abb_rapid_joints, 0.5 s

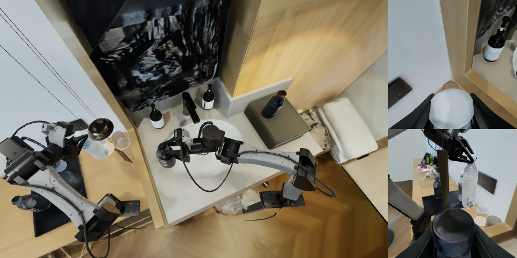R joints 66 103 85 14 -25 -2, 161 137 240, -2 100 -6, 100 2 0, 35. L joints 49 63 87 -84 55 58, 226 448 258, 81 -32 -50, -40 -92 -6, 36. Camera -102 46 889, 46 -3 -89, -6 -100 0
T_ROB_R: MoveAbsJ [66.1,102.9,85.0,14.0,-24.9,-1.6], vmax, fine, tool0;
T_ROB_R: g_MoveTo 35.3;
T_ROB_L: MoveAbsJ [49.3,62.7,87.0,-83.9,55.2,58.4], vmax, fine, tool0;
T_ROB_L: g_MoveTo 35.5;

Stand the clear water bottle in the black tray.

T_ROB_R: MoveAbsJ [68.6,107.6,91.9,14.4,-7.4,0.8], vmax, fine, tool0;
T_ROB_R: g_MoveTo 0.0;
T_ROB_L: MoveAbsJ [64.1,67.8,83.8,-88.7,58.5,69.6], vmax, fine, tool0;
T_ROB_L: g_MoveTo 0.0;
